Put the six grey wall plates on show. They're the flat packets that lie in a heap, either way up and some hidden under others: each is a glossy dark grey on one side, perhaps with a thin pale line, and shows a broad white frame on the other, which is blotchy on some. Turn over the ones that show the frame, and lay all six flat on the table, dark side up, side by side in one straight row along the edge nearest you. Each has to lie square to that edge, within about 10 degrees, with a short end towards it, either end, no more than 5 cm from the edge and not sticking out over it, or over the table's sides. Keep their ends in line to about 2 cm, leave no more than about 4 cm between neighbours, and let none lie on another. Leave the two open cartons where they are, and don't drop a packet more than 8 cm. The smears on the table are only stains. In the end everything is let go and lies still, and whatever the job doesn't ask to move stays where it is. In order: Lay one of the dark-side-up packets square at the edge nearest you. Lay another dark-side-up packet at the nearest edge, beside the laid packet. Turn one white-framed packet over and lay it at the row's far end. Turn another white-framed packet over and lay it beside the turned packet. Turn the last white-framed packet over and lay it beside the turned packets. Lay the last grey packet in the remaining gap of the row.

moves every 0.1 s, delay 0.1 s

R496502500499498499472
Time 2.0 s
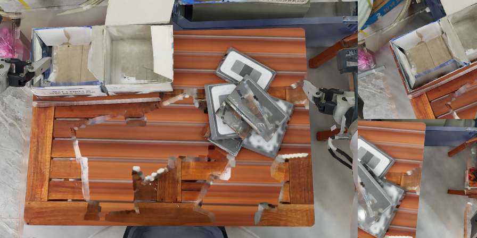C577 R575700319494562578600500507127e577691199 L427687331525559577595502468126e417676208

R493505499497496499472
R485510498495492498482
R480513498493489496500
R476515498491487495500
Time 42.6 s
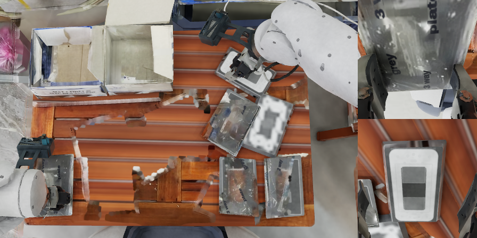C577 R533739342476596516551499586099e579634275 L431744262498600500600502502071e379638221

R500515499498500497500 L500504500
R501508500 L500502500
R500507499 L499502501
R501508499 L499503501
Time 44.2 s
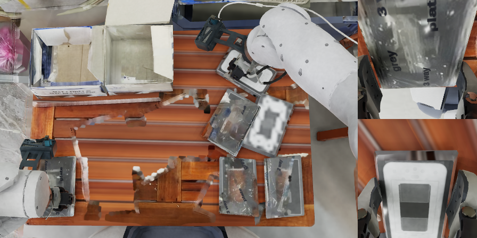C577 R533747342478597514551499586073e572642275 L431747262497600500600503501085e381641220

R500501498
R500502498
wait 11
R501496499 L500494500
R501490499 L500489500
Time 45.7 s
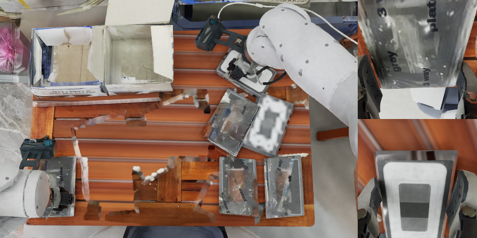C577 R533747342478597514551499586073e573641275 L431747262497600500600503501085e380640220

R500477500499500501490 L503479503501500498519
R499467502499501502490 L506471505502501496519
R495465502499502507490 L514471513504503492511
R492468499497502512490 L522475519506504487500
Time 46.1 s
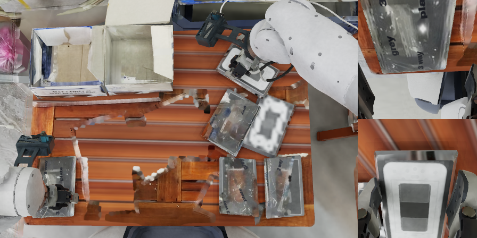C577 R532739341476596512551502586073e578635275 L433738264502600501600498500103e378635220

R491472497496503515490 L524479522507504485500
R490475498496503516490 L522482522507504486500
R494483499497502511490e515504496 L514488515505502491500
R494484499497502511490e515506495 L514488515505502491500
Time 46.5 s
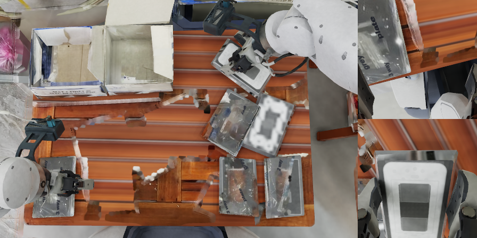C577 R529728339456590509552517583073e587632274 L444730272524597509597476493103e377631220

R489481495495503516490 L521485518506503487500
R493485498497503512490 L514488515505502490500
R494485498497502511490 L513489515504502490500
R490481495495502514490 L520486519506504487500e503509497
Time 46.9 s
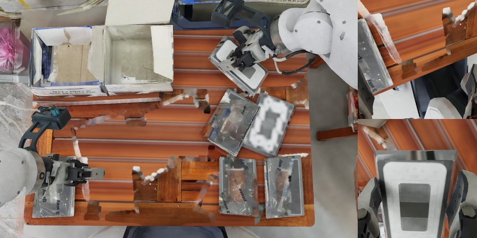C577 R526723338442581506550530581073e591634272 L452725277540591513592462487103e377631220

R495485498497503511490 L515489517505502490500e503510497
R495485499497503511490 L516489515504502490500
R491481496495502515490 L522485518506503487500
R494485498497502511490 L516488516505502490500
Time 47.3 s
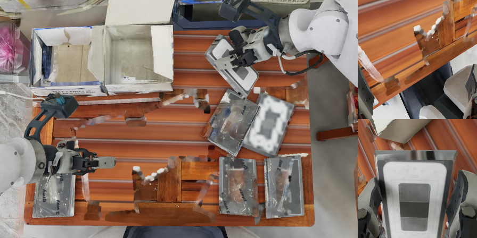C577 R522716336428569504546544578073e594636270 L460720284556581517583448479103e378635219

R496486499497503510490 L515488517504502490500
R491480497495503515490 L522484520506503486500
R494486498497502511490e507513493 L517487517505502490500
R496487498497503510490e507514492 L516488517504502490500
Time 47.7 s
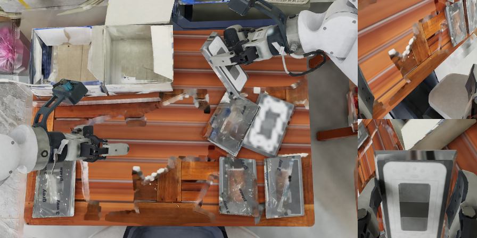C577 R519710334417555503539555574073e597638269 L469715290569570519572436472103e381640220

R491479497495504515490 L522483521506504486500
R494485497496502511490 L516488517505502490500
R495486496497501511490 L516488517505502490500
R493481497496503515490 L522484520506503486500
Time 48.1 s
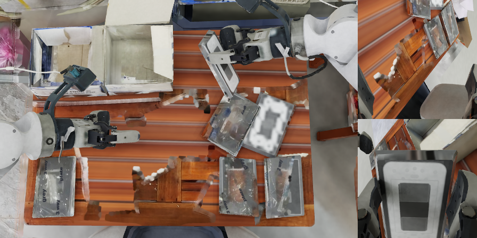C577 R515703333409540503531565570073e598643266 L477709296581556519559427465103e384647222

R495486499496503511490 L517488516504502489500
R495486497496502511490e502516492 L516489515504502490500
R492481496496502514490e502519490 L521485519506503487500
R495485498497503512490 L517488515504503489500
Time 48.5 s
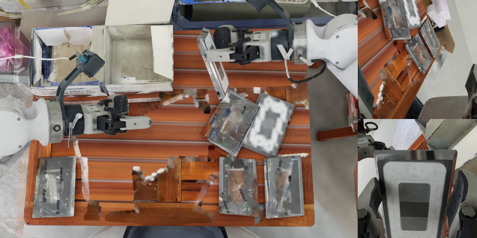C577 R512697331403523505520573565073e599647264 L485703303590539519543421457103e390654226

R494485497496502511490 L517489516504503489500e520519511
R494481497496502513490 L520487518505503488500e523520514
R494486496497502511490e499515492 L517487517504502490500
R495488497497502509490e499517491 L513489514503501492500
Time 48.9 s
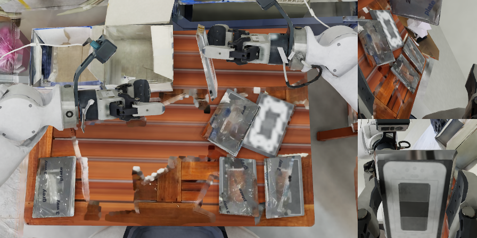C577 R509691330400506507509578561073e599652261 L493698309596522516527418450103e398662231

R496488498497502509490 L512491511503502492500
R497489500498502508490 L512492509503502493500
R497492499498501506490 L509494509502501495500
R497492499499500505490 L507495507501501496500
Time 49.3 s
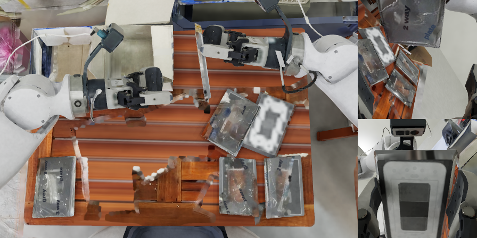C577 R508686329401494510501581558073e598657258 L499694313598510514516417446103e405665235

R497494499499500503490e497512493 L505497505501501497500
R498496500499501503490e497513492 L505497504501501497500
R499492501499501505490 L505496504501501497500
R498494500499501503490 L505496504501501497500
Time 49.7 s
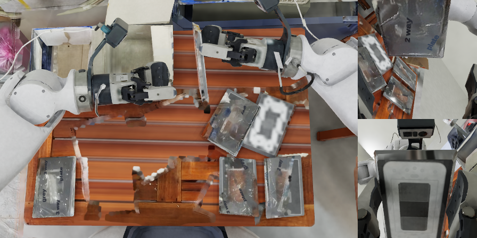C577 R507685328401490510497582557073e597660257 L500693315599506513513418445103e407666237

R498495500499501503490 L505496504501500497500e510506502
R499496499e497510494 L504497503e509506500
R500498500e497508495 L502498502
R500496502
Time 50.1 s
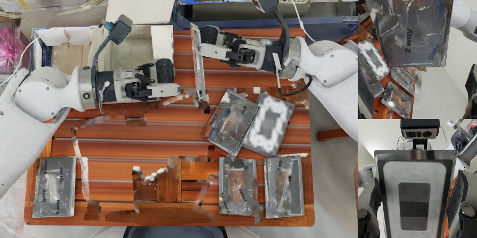C577 R506684328401487511495583556073e597662256 L502692316599503513510418444103e410668238

R500497501
R500498501
R500498501
hold
hold
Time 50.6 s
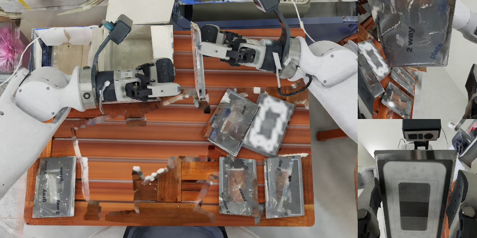C577 R506683328402487511495583556073e597663255 L502692316599503513510418444103e411668238

L502500501
L505500501
L511499502
L514499502500501499500
L511499501
L509500501
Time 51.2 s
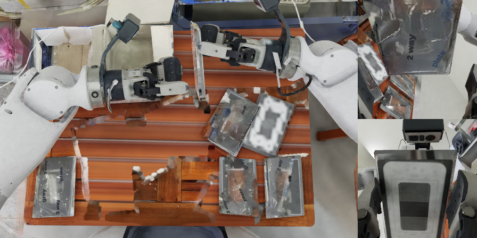C577 R506683328402486511495582556072e597663255 L507692316599502513509417444103e413669239

L508500500
L509499500499500500500
L508499501
L507498500e508504500
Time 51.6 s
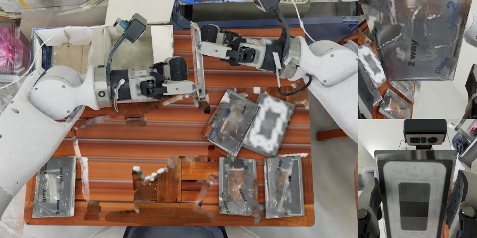C577 R506683328402486511495582556072e597663255 L509693317599503513510417445103e415670240

L507498500e508504500
L506499501
L504499500500500499460
L501499501500500499460
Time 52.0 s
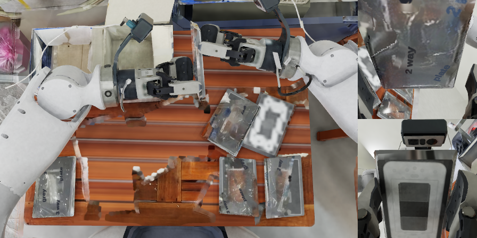C577 R506683328402486511495582556072e597663255 L512692317599502513509417445097e417671239

L500499500500500500460
L500499500500500500460
L500499500500501500460
L500499500500501500460
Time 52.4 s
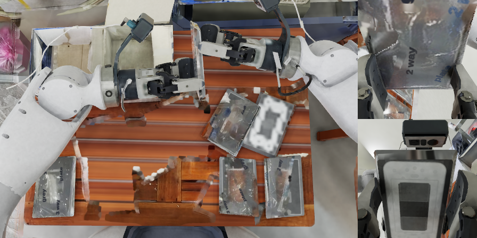C577 R506683328402486511495582556072e596663255 L512692317599502513509417445073e417671240

hold
hold
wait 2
R501500499500500500533
R500500499500500500533
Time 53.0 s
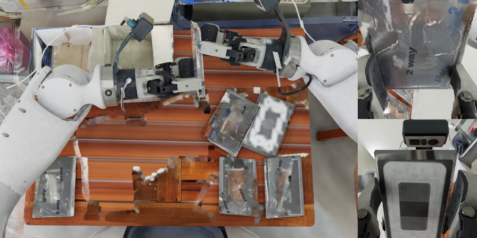C577 R506683328402486511495582556075e596663255 L512692317599502512509417445073e417671240

R500501500500500500527
R501501500500500500509
hold
hold
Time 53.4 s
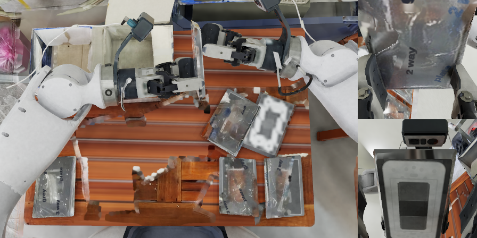C577 R506683328402486511495582557104e597663255 L512692317599502512509417445073e417671240

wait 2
R506500501 L497500499
R513500502 L495501498
R521505503499503496494 L488506494498498504490
R526507503498505493494e522502484 L484509490497497507490
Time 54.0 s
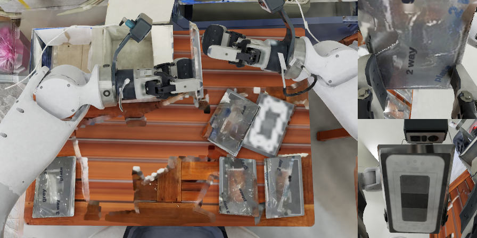C577 R511684328401489512497583556103e600662253 L510693316599505513511416447073e414670238

R523510498497508489500e528502477 L481513484496497511490
R518512496496510487500 L482516480494497514490
R515511492495510487500 L481517479494496515490
R513513492495510486500 L482517478495496515490
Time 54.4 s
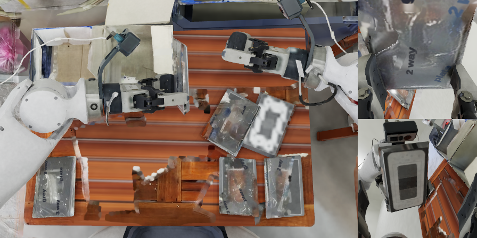C577 R518689328403506524517585550099e610661246 L502699310596522517527416453073e406668232

R513514490495509485500 L482517478494497515490
R513514490495509485500 L482517478494497515490
R514514491496510485500 L482517479495496515490e485490482
R513514491496510485500 L483517478494496515490e487491483
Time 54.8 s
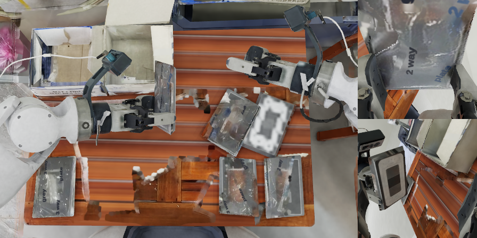C577 R525697324414533538546581535099e620656237 L493708301586548520551423463073e397662224

R513514491495510486500 L483516478494497515490
R513514492495509486500 L482516479494497515490
R514514492495509485500 L482517478494496515490
R514513493496510485500 L483518477494497515490
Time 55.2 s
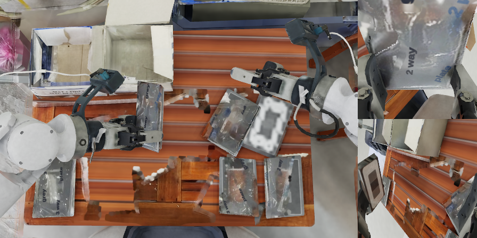C577 R532704321430554546568571519099e624653233 L484716293571568519570434473073e392658220

R513512494496510485500e501501496 L483518476494497515490
R513513493496510485500e499503499 L483518477494497515490
R511512493496510486500 L484518476493497515490
R511513492495509486500 L483517477493497515490
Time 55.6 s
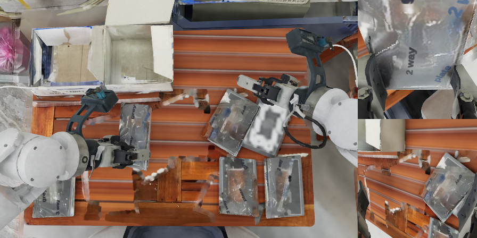C577 R538710318450570550582557504099e625652232 L477723285555582517583448482072e389655218

R511512494495509486500 L483517478494497515490
R512512495496510485500 L483517479494497515490
R512512494496510485500 L484517478494497514490
R511513494496509485500 L484517479494497515490
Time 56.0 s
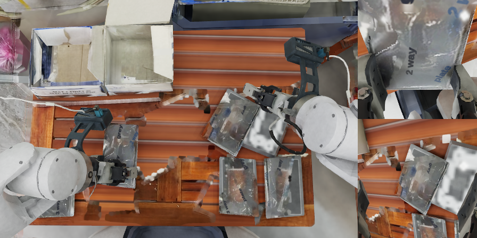C577 R544717314478585549593534484099e622650239 L468731275531594511595470491072e389654219

R511512495496509486500 L484516479494497514490
R524513499497509481500e482424560 L488513483495497512490e506508501
R531512502498509481500e480440546 L492510487496498509490e507509499
R531509504499508482500e479455534 L495509489497498506490
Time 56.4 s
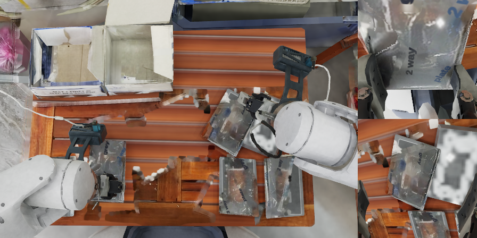C577 R545722310494590543594520472099e617638253 L461737268513599505599488497072e390655221

R521505505500505487500 L492509490497498506490
R509503502500503493500 L493507492497499506490
R506503501499503495500 L495506495498499505490
R505502501499503495500e488488511 L497505496499499504490e506507496
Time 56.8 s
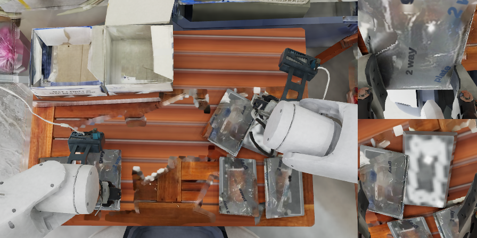C577 R551725309508591540593507465099e611629261 L458740265504600501600496500072e391657221

R504501503500502496500 L497504497e505507493
R503500503501501497500 L498503496499499502490
R504501502500502497500 L496503497499499503490
R503503500499502497500e486486510 L497504496499499503490
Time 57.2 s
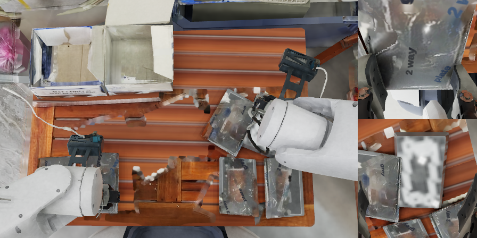C577 R552725309513591539593503462099e608626264 L457741263500600500600500500072e392658220

R503501501500501497500e485482511 L497503497
R503498505502500497500 L499502499
R502498504 Le503504497
R500499503 Le503504497
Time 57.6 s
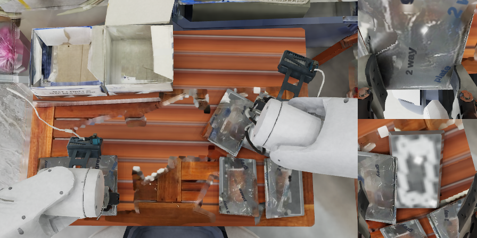C577 R553726309517591538592500461099e605623267 L456742262498600500600502501072e393659221

R500499502
R500499502
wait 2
R501502502498500501500
R501506503495500502500 L500501500
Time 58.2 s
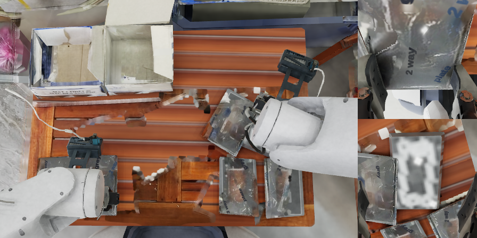C577 R553726309516591538592500461099e604622267 L456742262498600500600502501072e393659220

R503512506491500503500e488486507 L500503499
R503517508487501505500e482483509 L500504500499500501490
R508518512487501504500 L500505500
R508520513486501504500 L501505500e505506494
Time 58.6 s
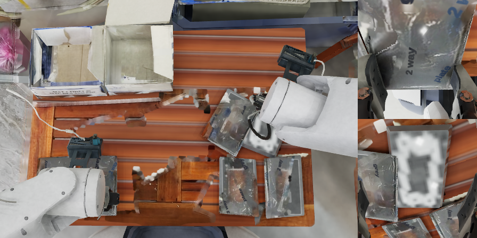C577 R552732311509597523592501461099e600619270 L456743262497600499600503501072e394660220

R506521510486501504500 L500505500e505506492
R506520509488501504500e477505509 L501504499
R505514506492501502500e482502507 L500503500
R506511505496500500500 L500503500
